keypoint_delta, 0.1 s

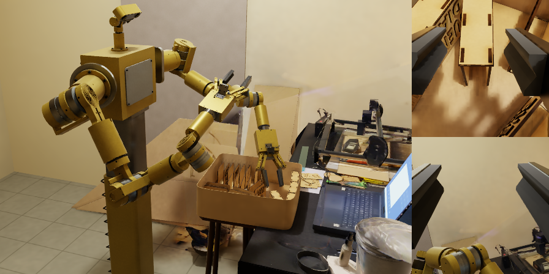R 119 355 1584, 47 -35 81, 88 21 -43, 54. L 263 788 1628, 11 72 -69, -99 0 -16, 46. Camera 903, 0 34 94, 100 0 0

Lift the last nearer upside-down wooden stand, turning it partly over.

R500501502497501502505502498 L498513500498500499507499502
